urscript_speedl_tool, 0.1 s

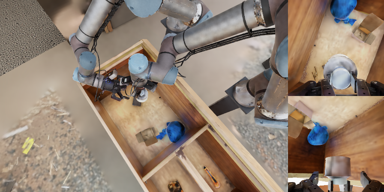R -79 790 303, 91 38 -18, 19 0 98, 86. L -20 769 292, 0 100 -1, -54 0 -84, 42. Camera 1145, 0 94 33, 100 0 0

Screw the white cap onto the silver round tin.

speedl(in_tool([-0.003, 0.000, -0.001, 0.00, 0.00, 0.00]), a=5) # right
rq_move(1) # right
speedl(in_tool([0.000, 0.000, 0.000, 0.00, 0.00, 0.00]), a=5) # left
rq_move(251) # left
